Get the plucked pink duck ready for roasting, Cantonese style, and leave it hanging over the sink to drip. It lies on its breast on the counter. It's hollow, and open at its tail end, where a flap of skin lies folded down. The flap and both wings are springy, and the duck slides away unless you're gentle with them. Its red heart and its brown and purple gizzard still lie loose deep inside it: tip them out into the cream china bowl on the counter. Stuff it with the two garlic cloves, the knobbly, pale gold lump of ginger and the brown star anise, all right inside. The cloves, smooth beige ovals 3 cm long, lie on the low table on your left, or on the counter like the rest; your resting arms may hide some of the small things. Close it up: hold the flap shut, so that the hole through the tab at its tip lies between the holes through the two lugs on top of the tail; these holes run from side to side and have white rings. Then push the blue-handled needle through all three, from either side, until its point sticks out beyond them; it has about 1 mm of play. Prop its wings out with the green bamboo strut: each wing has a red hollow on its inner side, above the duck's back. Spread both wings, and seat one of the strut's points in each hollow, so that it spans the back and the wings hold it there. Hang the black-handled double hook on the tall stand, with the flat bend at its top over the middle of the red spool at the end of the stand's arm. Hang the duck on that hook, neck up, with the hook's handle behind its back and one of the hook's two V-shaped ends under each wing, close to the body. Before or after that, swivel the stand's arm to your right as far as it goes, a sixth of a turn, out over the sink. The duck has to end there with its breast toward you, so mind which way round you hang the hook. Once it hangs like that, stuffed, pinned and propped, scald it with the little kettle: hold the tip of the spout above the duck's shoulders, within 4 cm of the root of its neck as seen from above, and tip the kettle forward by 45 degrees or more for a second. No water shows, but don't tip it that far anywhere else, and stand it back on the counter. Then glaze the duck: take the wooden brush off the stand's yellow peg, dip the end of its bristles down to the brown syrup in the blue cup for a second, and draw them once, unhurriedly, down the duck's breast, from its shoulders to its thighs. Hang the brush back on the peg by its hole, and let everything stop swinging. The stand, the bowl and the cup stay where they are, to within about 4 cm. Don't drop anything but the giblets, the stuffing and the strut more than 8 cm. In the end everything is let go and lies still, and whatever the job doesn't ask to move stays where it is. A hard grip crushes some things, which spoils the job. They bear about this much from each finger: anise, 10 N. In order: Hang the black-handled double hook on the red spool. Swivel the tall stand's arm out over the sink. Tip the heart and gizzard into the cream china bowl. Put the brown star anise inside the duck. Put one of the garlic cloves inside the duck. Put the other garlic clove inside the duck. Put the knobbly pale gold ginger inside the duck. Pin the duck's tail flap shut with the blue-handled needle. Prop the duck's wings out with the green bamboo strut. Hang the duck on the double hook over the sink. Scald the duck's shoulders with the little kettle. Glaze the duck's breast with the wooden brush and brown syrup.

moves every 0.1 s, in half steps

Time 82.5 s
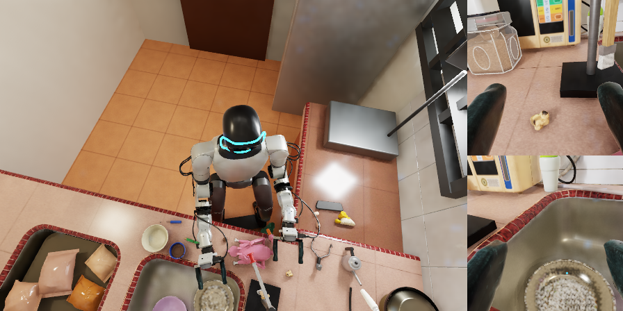C565 R481746230521508403402508479074e466731319 L550736251491503400401513509073e548735343

R504472513500492502500 L515504510510502499481
R506446525500482502500 L530506519522504499481
R511426532500476502500 L541504524528504500490
R515418533498476500500 L545504527528504500484
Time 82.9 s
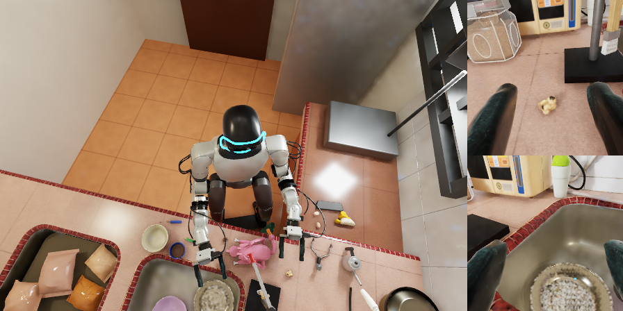C565 R482738234530508405405505470074e463732322 L554738254489516402402513514052e552734344

R515418535500476500500 L544508529530504502485
R513422534500476502500 L544506529528504502492
R511424536500476502500 L544506529528504502500
R509424538500476500500 L546506529528504500500
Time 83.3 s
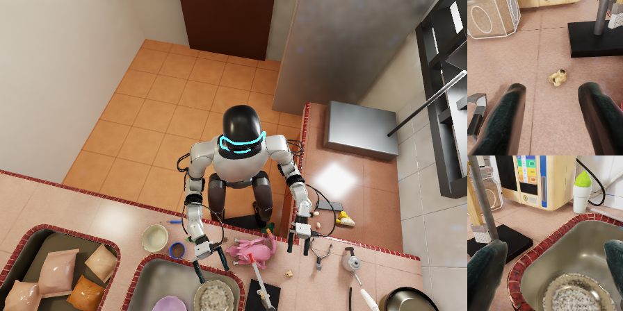C565 R485725240544508411410503456074e457731323 L561740259485534407403511520041e559732346

R505426535502478500500 L547506527528504500500
R505426535502478500500 L547506525528504502500
R505422535500476500500 L549508525528502502500
R505424537500478500500 L549510525528502502500
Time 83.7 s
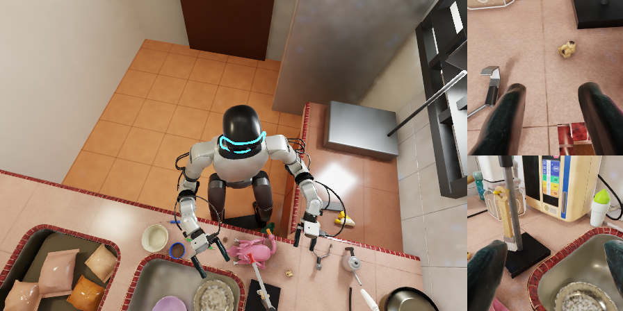C565 R487711246557509418418501443074e451727320 L568742264481550416404507525041e566727345

R503426537502478500500 L550512528528502500500
R503432533502480500500 L547512525526502502500
R500442528502482500500 L543512521522500501500
R498452524502486498500 L536508515516500500500
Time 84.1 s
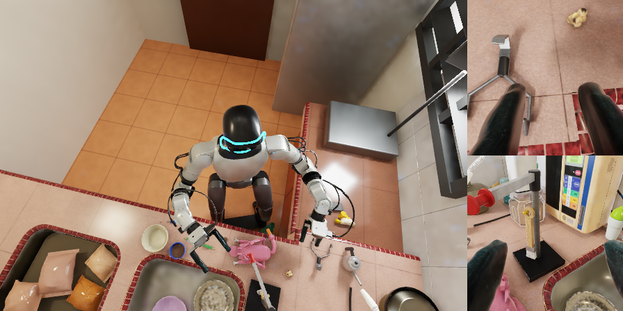C565 R488700252567510426426500433074e448723315 L574746269479563425404503529041e572722345

R494472513502492498500 L525502510510498501500
R493486505 L525502508508498499489
R490494499 L529502508510498499489
R490494497 L531502511510500499494
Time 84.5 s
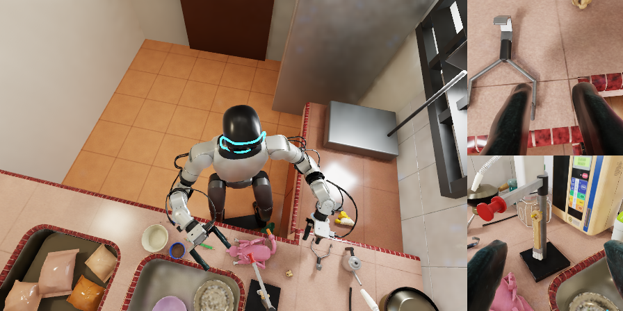C565 R489698253569510429428501430074e447721314 L577748271478569431405501531031e574720344

R490494497 L529500508508500499500
R490494497 L525498506506498499500
R492496497 L526496504507498497500
R496498497 L526496504507498497500
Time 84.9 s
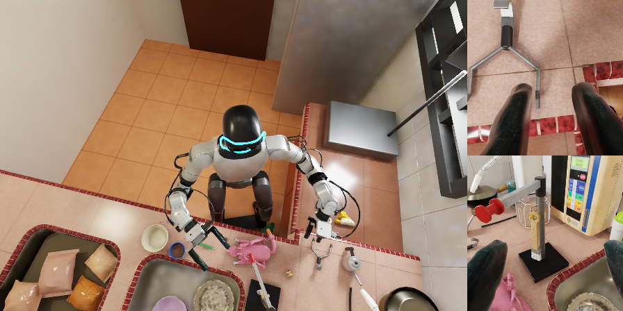C565 R488697253569510428428501431074e447721313 L579750273477573436405498532031e575718344

L529498506507498497500
L524496504
L518490499
L515486496
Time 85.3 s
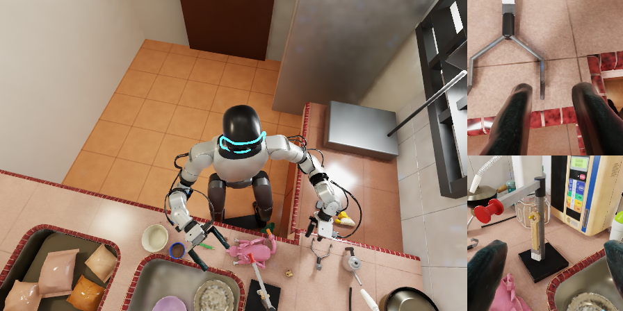C565 R488697253569510428428502431074e447721313 L580751274476575438406497533031e576717343

L515486494
L515486494
L515486494
L515488496
L510490498
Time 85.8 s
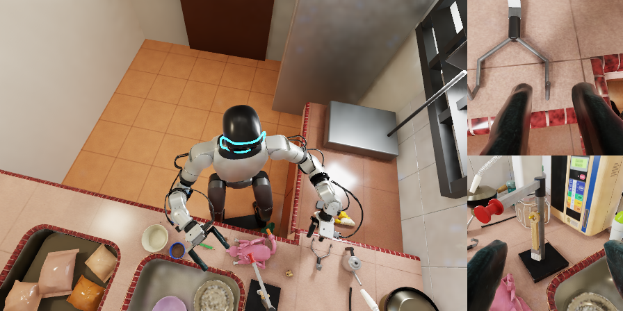C565 R488697253569510428428502431074e447721313 L582750274478575437405498532031e576716343

L506494499
hold
hold
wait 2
L497510491
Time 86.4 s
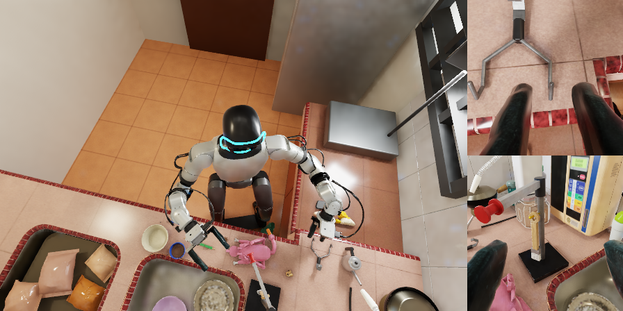C565 R488697253569510428428502431074e447721313 L582749273478574437405499531031e576716343

L493520481
L489528476
L489534478
L489534478
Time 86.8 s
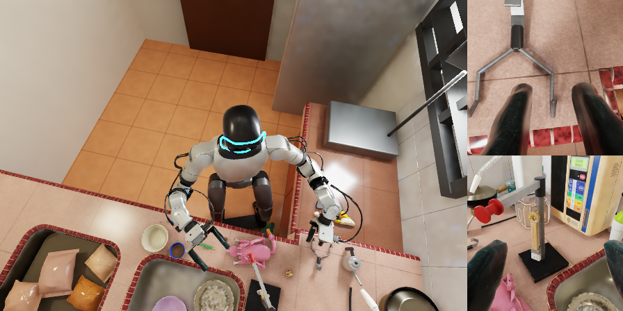C565 R488697253569510428428502431074e447721313 L581753269478574436405499531031e575718339

L487534476
L490526484
L495516495
L496508499502502500469
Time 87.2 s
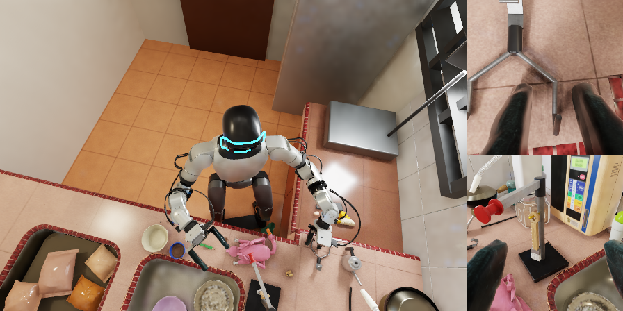C565 R488697253569510428428502431074e447721313 L581756267479574436405499531024e574718337

L492504499502502500469
L492504499502502500484
L492504499
L494504501
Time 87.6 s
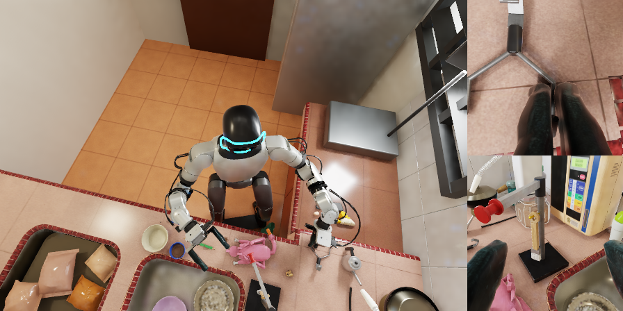C565 R488697253569510428428502431074e447721313 L581756267479574437405499531003e574718336

L496504501
L496502501
L496504501
L498456502
L500408502
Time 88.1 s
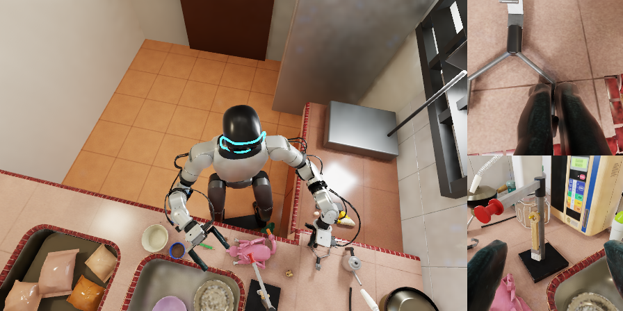C565 R488697253569510428428502431074e447721313 L580753267479576438405499532003e574717336

L482374499493506505498
L466368495486512512498
L446400498481520519498
L436426498476524523498
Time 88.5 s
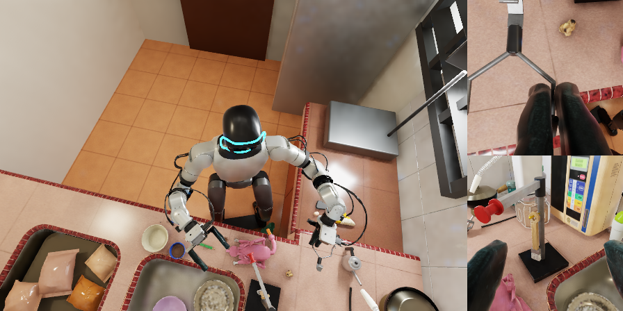C565 R488697253569510428428502431074e447721313 L573734267468570436408495540003e578712336

L454456497482518515498
L454468497480520515498
L444474498477524519498
L429472500472528522498
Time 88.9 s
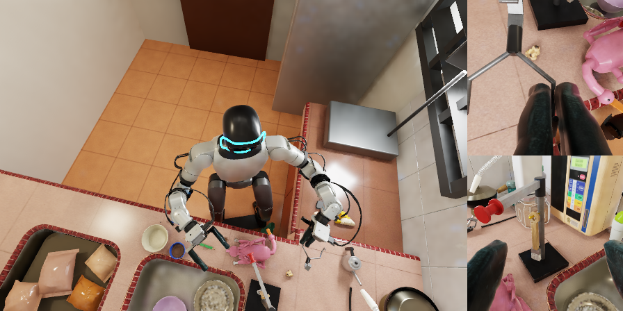C565 R488697253569510428428502431074e447721313 L563730267451558434416489553003e576715336

L428472497470530522498
L427474499470530522498
L427474499470530524498
L427476501472530524498
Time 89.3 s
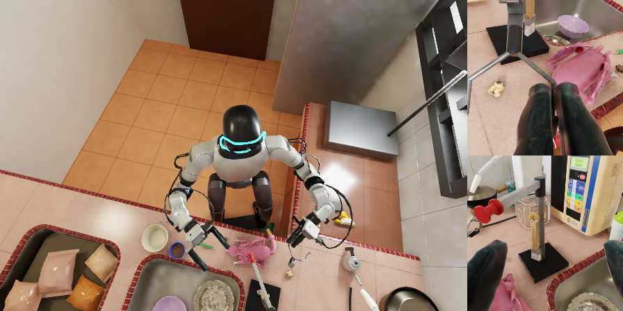C565 R488697253569510428428502431074e447721313 L549727266433539437429488569003e572720336

L425478501472532524498
L427482503474532522498
L425480503472532522498
L451482501480520515498
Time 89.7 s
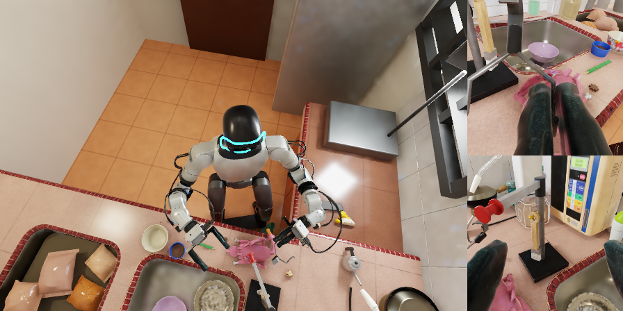C565 R488697253569510428428502431074e447721313 L537725267419522445442489581003e567724335

L457484502482518513498
L457484502484518514498
L451484501483520516498
L469488502488514510498
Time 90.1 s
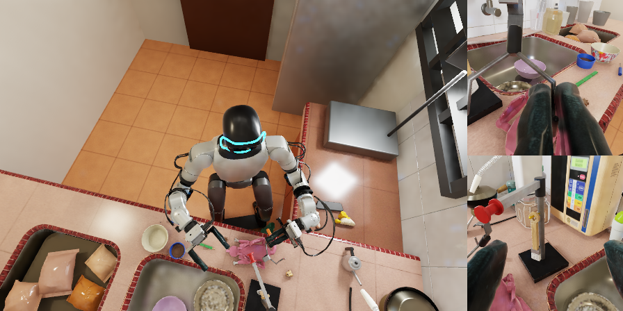C565 R488697253569510428428502431074e447721313 L529723267412509453453492588003e563726332

L473490502489512508498
L476490500489510508498
L474488500489510508498
L478490501491510507498
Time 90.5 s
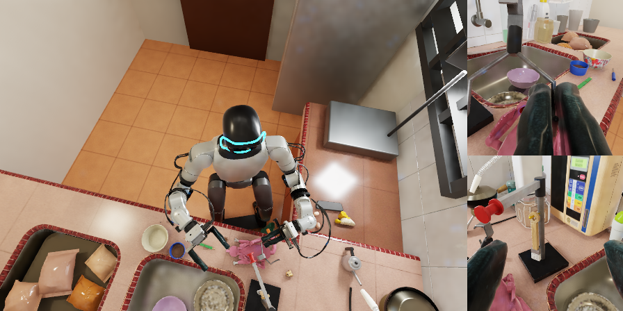C565 R488697253569510428428502431074e447721313 L525722267409503458458495591003e561727331

L480490501491510505498
L480490501491508507498
L480492501491508507498
L482492501491508505498e501496494
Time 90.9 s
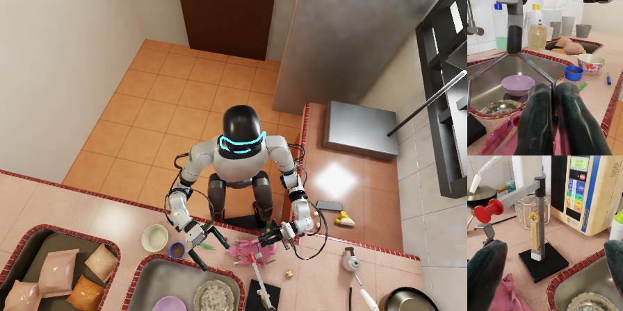C565 R488697253569510428428502431074e447721313 L522722267408499461462496592003e559728329

L488492500493506503498e507494495
L492490501495504503498
L494490501
L498490500
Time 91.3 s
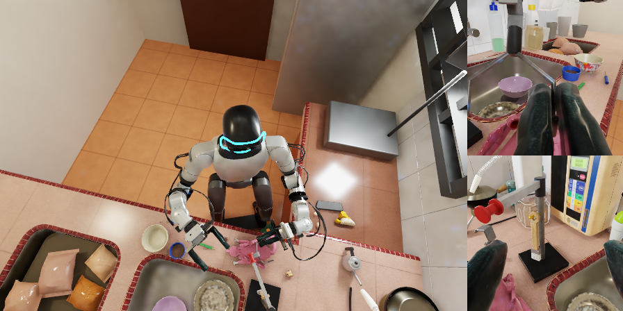C565 R488697253569510428428502431074e447721313 L521722267407498464464497593003e560727329

L498490500
L498490500
L498494500
L500496500
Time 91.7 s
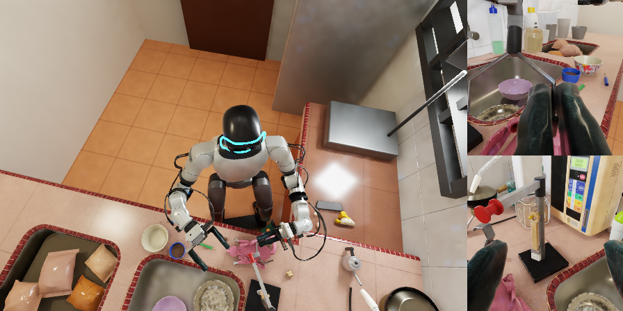C565 R488697253569510428428502431074e447721313 L521721267407497464464498593003e560727329

hold
hold
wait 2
L473496488499498506498
L447492476498496514498
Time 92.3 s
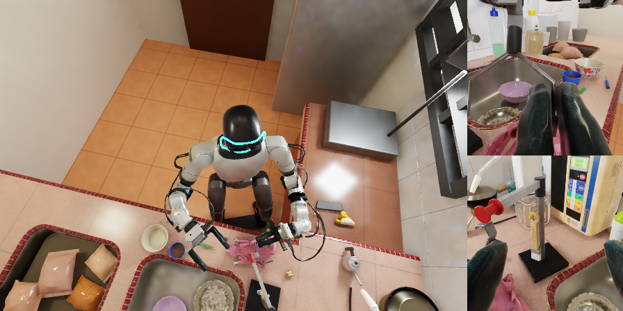C565 R488697253569510428428502431074e447721313 L518720266407494464464498593003e558727328

L433484472495496521498
L441480473495496521498
L462486482496496514498
L475476490493498519498
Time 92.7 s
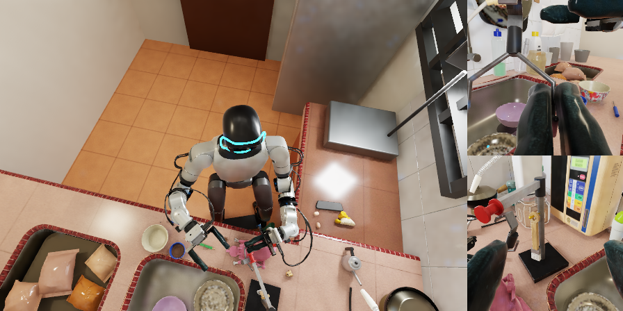C565 R488697253569510428428502431074e447721313 L510716262410481462462496592003e551729325

L477462493488500527498
L492464499487500532498
L512478504488500527498
L519492509491500521498
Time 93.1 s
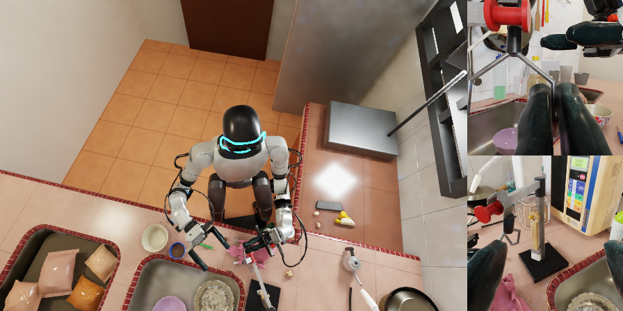C565 R488697253569510428428502431074e447721313 L508711261414465463462496592003e547729324

L511498508494500513498
L505506507497500508498
L503514507
L501520506
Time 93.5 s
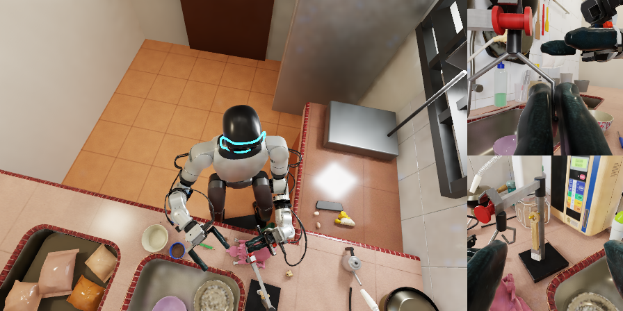C565 R488697253569510428428502431074e447721313 L511711262416459464462497592003e546730324

L501520506
L499514506
L497508506
L495504503
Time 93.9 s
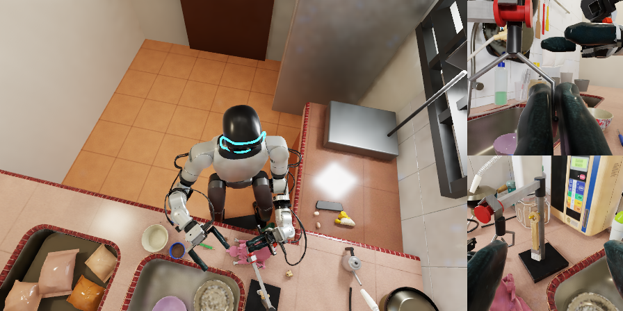C565 R488697253569510428428502431074e447721313 L511713262416459464462497592003e546730324

L495504503
L495504503
L495504503
L495504503
L496504501
L498502502
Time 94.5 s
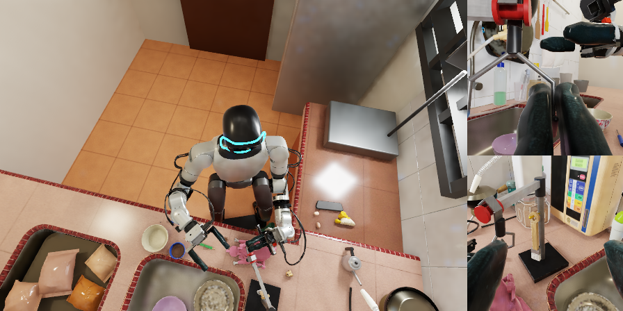C565 R488697253569510428428502431074e447721313 L511713262416459464462496592003e546730324

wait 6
L500506500
L500510500
L500508500500500502514
L500504500500500502513
L500500498500500502509
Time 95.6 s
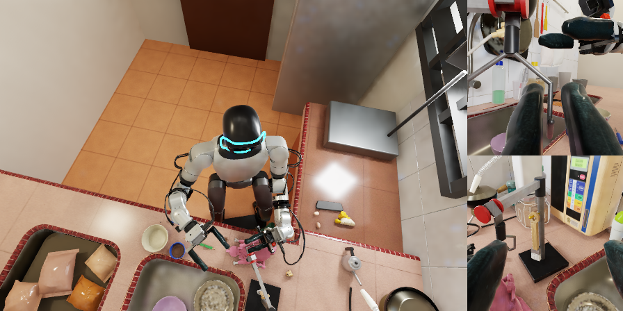C565 R488697253569510428428502431074e447721313 L510715263416459464463496593014e546730324

hold
hold
L500496498
L502496498498500500515
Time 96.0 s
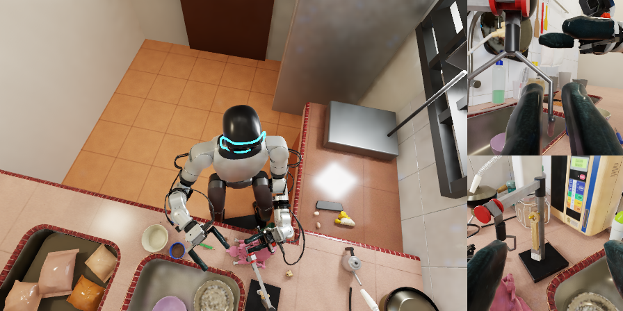C565 R488697253569510428428502431074e447721313 L510715263416459464463496593014e545730324

L502496498500500500515
L502498500500500500509
hold
hold
